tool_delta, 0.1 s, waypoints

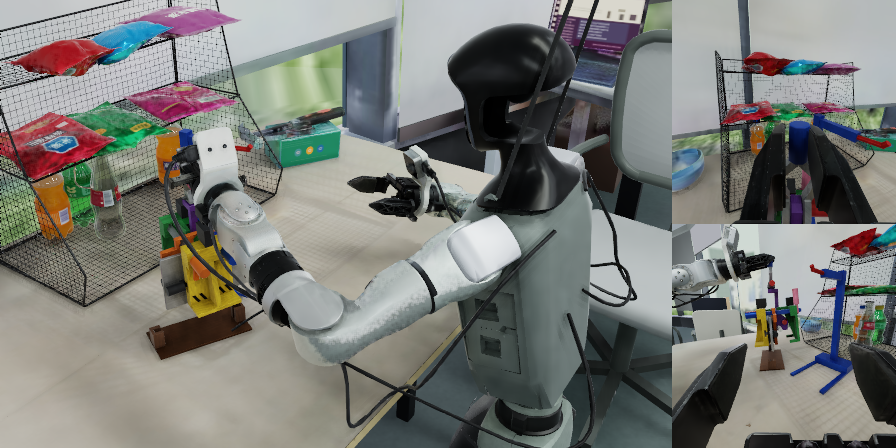R 48 558 1095, -90 -24 -37, -38 1 92, 81. L -204 411 937, -53 -21 83, 84 -1 53, 13. Camera 710, 0 49 87, 100 0 0

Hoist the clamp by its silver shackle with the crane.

R500499500500500500501 L487555510517498504487
